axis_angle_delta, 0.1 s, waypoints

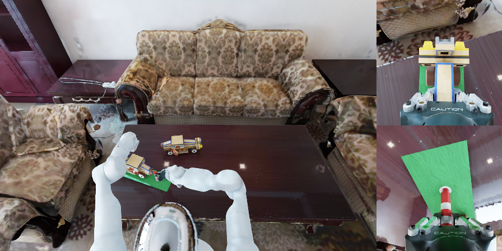R 607 219 73, 39 61 -69, -84 55 1, 20. L 688 457 125, 13 38 -92, 95 -32 0, 31. Camera -81 -59 1262, 70 4 -71, 3 -100 -3

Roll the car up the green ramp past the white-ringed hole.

right position: -0.4 -1.0 -1.0; rotation: -0.93 0.11 -0.36 1.3; gripper: 0.0
left position: -0.1 0.0 0.0; rotation: 0.62 0.78 0.09 0.1; gripper: 2.6
